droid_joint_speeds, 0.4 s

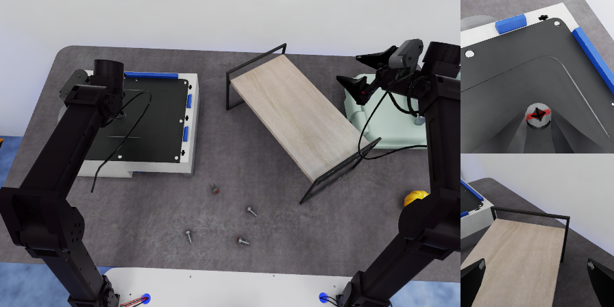R joints -15 109 107 -36 -57 -34, 507 -291 307, 62 70 -35, 74 -67 -3, 88. L joints -4 108 97 -42 -26 -59, 490 338 190, 55 42 -73, 79 -53 30, 19. Camera -6 6 861, 45 -1 -89, 0 -100 1

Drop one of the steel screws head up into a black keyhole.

[0.00, 0.00, 0.00, 0.00, 0.00, 0.00, 0.00, 0.20, 0.93, 1.07, -0.01, -0.51, 0.56, 1.00]
